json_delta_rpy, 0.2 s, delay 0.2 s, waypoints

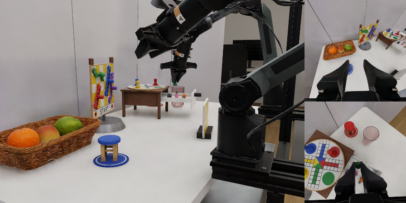R 398 -266 155, 37 -34 -86, -68 -73 0, 13. L 233 271 278, 82 -20 -54, -24 -97 0, 40. Camera -123 877 282, 48 -86 -18, -87 -49 0

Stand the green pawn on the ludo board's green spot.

{"right": {"position": {"x": 13.7, "y": 36.3, "z": 22.2}, "rotation": {"roll": 0.3, "pitch": -0.5, "yaw": 10.8}, "grip": 0.08}, "left": {"position": {"x": 0.1, "y": 0.3, "z": 0.4}, "rotation": {"roll": 0.3, "pitch": 0.2, "yaw": -0.2}}}
